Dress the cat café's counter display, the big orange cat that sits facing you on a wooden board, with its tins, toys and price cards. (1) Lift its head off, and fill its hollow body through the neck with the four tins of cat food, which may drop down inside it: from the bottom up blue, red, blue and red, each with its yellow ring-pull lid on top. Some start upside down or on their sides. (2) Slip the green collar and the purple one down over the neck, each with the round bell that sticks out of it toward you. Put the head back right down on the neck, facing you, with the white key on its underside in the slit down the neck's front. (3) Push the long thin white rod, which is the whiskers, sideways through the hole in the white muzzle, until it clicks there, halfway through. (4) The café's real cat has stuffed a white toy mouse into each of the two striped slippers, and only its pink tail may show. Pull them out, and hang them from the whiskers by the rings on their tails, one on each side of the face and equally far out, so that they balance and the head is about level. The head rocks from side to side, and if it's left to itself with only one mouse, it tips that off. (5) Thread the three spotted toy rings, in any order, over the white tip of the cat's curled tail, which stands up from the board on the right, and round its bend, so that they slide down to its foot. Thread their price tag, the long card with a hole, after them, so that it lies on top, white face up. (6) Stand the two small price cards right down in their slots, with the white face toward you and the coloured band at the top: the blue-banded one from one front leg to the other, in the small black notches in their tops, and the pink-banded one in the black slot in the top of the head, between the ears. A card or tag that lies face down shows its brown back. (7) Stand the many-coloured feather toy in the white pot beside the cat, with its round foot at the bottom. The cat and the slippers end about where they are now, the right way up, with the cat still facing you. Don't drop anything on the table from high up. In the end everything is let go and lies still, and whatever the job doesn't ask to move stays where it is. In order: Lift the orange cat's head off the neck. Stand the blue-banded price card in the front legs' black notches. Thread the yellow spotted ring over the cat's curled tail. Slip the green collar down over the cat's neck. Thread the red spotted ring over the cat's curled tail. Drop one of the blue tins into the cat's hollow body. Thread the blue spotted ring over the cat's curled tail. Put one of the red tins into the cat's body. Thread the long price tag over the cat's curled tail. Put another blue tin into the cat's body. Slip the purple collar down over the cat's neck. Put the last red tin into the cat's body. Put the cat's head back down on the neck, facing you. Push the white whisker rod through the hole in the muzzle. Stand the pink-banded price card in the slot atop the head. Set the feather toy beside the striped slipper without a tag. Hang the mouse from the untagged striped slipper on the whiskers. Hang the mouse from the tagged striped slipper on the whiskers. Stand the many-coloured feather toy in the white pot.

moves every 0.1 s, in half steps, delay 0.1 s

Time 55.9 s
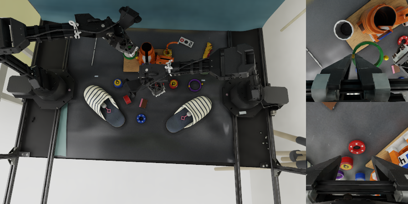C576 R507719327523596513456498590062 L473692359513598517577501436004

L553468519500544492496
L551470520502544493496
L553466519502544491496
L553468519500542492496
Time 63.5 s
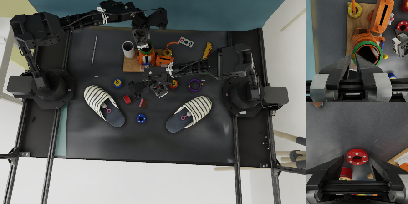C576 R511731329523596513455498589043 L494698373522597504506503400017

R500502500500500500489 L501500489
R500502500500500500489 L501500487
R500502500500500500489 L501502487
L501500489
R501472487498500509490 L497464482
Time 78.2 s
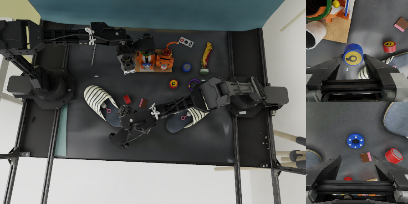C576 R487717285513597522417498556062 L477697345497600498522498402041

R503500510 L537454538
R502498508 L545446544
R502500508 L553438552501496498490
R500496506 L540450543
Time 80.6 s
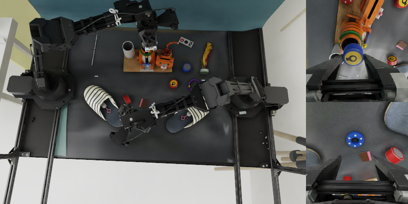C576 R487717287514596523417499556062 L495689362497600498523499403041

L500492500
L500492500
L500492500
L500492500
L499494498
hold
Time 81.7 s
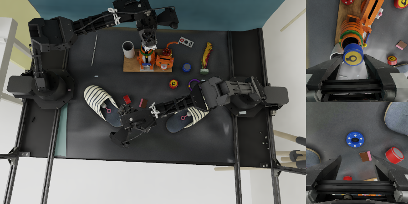C576 R487717286513597522417498556062 L495689362498600498523499403041

R505552478 L496536509
R508554477 L496532507
R511556487 L497522503
R510554499 L500510500
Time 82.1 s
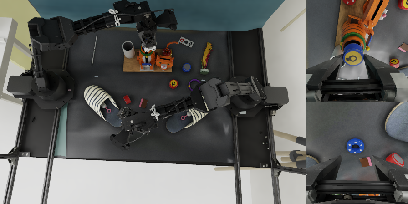C576 R486722284511597522417497555062 L494693364498600498524499403041

R510550506 L499506498
R510546506 L499506498
R510544508 L499506498
R509542510 L499504498
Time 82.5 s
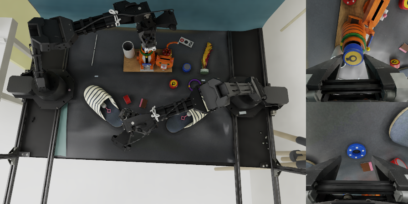C576 R487726284511597522416497555062 L494693364498600499524499403041

R509542512503502495500 L499504498
R507540513503502495500 L500506500
R507534513503504495500 L499504498
R506530509502502493500 L499504498
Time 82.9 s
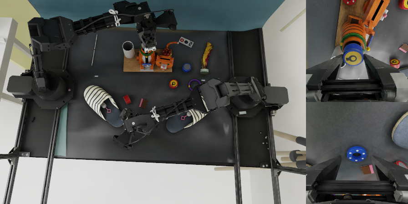C576 R487728284511597522416496555062 L494693364498600498524499403041

R508528508502502493500 L500504500
R506526509500502494500
R506524509
R506524507
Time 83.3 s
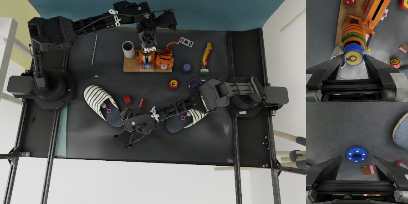C576 R487729285511597522417497555062 L494693364498600498524499403041

R505518505
R505514503
R502508501
hold
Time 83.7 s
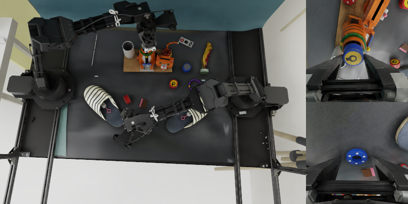C576 R488731286513597522417499556062 L494694364498600498524499403041

hold
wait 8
L500504500
L498512501
L500512500
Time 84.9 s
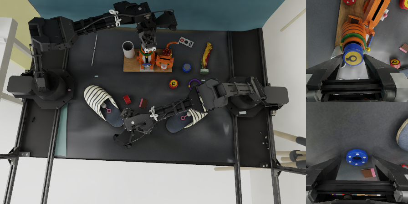C576 R488731286513597522417499556062 L494694364498600498524499403041

L498516499
L498520499
L498518499
L498512499
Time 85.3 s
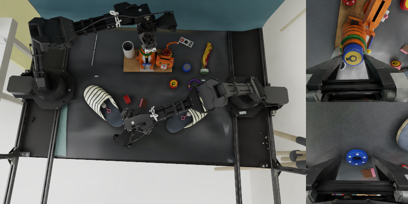C576 R488731286513597522417499556062 L494696364499600499524499403041

L496508499
L498508499
L498506499
L498506499
L498506499
hold
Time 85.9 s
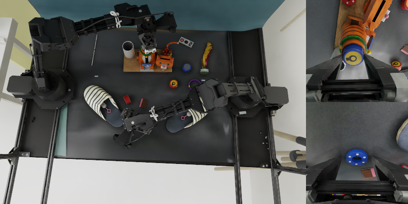C576 R488731286513597522417499556062 L494697364498600498524499403041

hold
hold
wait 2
R502500499500500500469 L498500501500498500515
R502500499500500500469 L500498500500498500515
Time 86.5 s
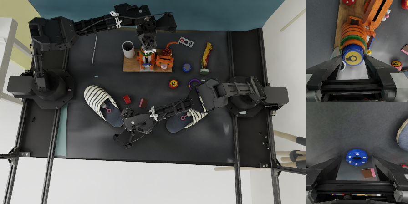C576 R488731286513596523417499556050 L494697364498600498524499403044

R502500499500500500481 L501498502500500500511
R502500499500500500489
R501500498500500500489
R501500498500500500489
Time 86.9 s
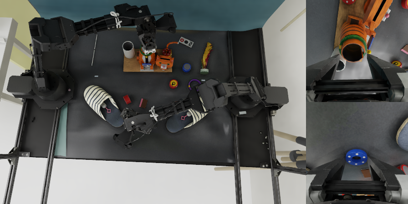C576 R488731286513596523417498556043 L494697364498600498524499403055

hold
R511470510496504509490 L500462494
R518438520492508517490 L501426487501500496500
R525434533488512524490 L475438469499498502500
R528438542487514528490 L454458452496496507500
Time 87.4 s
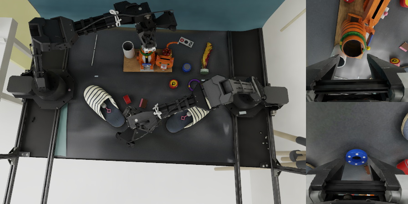C576 R492726288509598519419496558043 L492691363496600498525499403055

R531454546485514529490 L437478442493496514500
R534464549485516529490 L430494440492494517500
R536470548487516528490 L429506442493494519500
R535476547488514526490 L432508448492494517500
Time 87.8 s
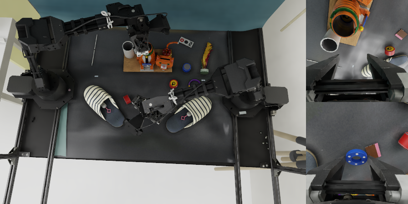C576 R500721298493599510426488567043 L480691353485599492530497405055

R537478546486514526490 L430510446493494519500
R538480548486514526490 L430512446493494519500
R536480548486514526490 L432514446492494517500
R534478549486514526490 L432512446492494517506
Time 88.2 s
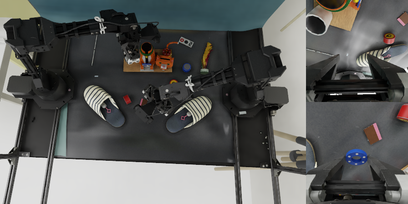C576 R507719305481598504433485573043 L470693346476596487535496406055

R536480548486514526490 L429514444493494519506
R533480547486514526490 L431512442492494517500
R534484549486516526490 L431514442492494517500
R534484551486516526490 L431516442493494519500
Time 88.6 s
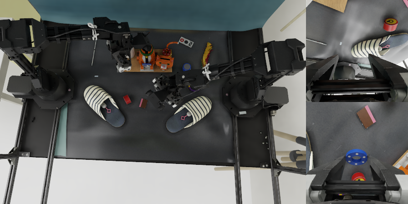C576 R516716315465593497443481580043 L458696337467593481540496409060

R534484551488516524490 L431516444493494519500
R534486551486516524490 L429516444493494519500
R533486553486516524490 L427518443493494519500
R533488553486518524490 L429518444493496519500
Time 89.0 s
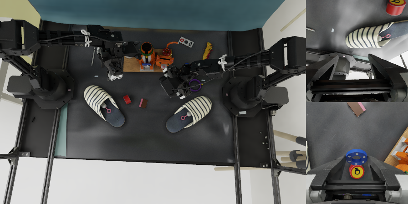C576 R522714322452588493450479584043 L448698329460589476544496410060

R535490553483520523490 L429520444493496519500
R535490553483520523490 L429520444491494521500
R533492553483520521490 L429520444491494519500
R536490559481522524490 L451514465495498514500
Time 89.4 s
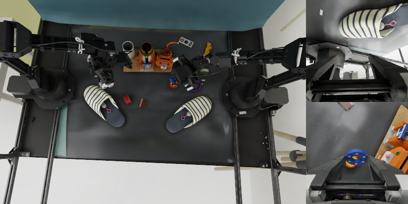C576 R529711332439579492460479589043 L437701320452583470548497413060

R539490562478522527490 L474508480498500507500
R530492552481520522490 L487506491
R529492554479520522490 L490506494
R531490556480518526490 L491506496
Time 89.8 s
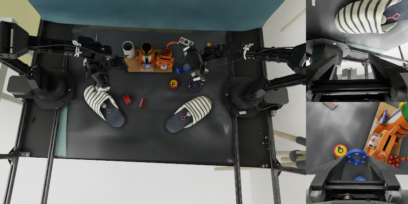C576 R536709342426566492473482595043 L435702318451582470548496413060

R528494552481516522490 L491504496
R529496556479518522490 L493504496
R530498558478516525490 L495502497
R526500553481514522490
